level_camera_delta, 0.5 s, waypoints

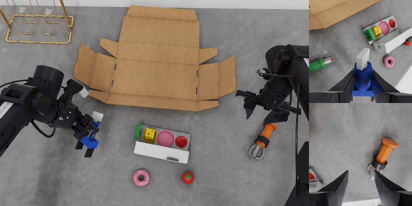R 299 760 338, -12 98 -18, 95 6 -32, 44. L -154 721 294, 51 85 9, 70 -36 -62, 26. Camera 853, 1 89 45, 100 -1 0

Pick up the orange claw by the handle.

R565524503489531498501 L455520483483478522474
